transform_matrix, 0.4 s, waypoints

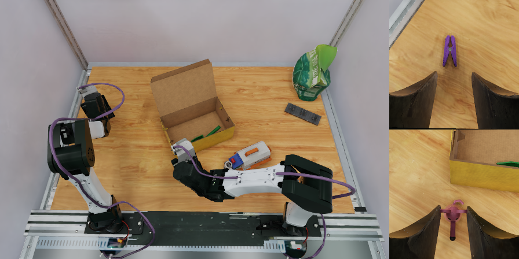R 196 68 78, 74 44 -51, 52 -85 3, 37. L 449 435 42, 76 41 -50, 49 -87 2, 45. Camera -162 10 956, 50 2 -87, 1 -100 -1
right matrix: 0.421 0.523 0.741 0.196 0.290 -0.852 0.437 0.068 0.859 0.031 -0.510 0.078; gripper: 0.037
left matrix: 0.432 0.486 0.760 0.449 0.259 -0.874 0.411 0.435 0.864 0.019 -0.503 0.042; gripper: 0.045

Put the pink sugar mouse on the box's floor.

right matrix: 0.414 0.523 0.745 0.195 0.293 -0.851 0.435 0.068 0.862 0.038 -0.506 0.060; gripper: 0.000
left matrix: 0.432 0.487 0.760 0.449 0.259 -0.873 0.412 0.435 0.864 0.019 -0.503 0.042; gripper: 0.046
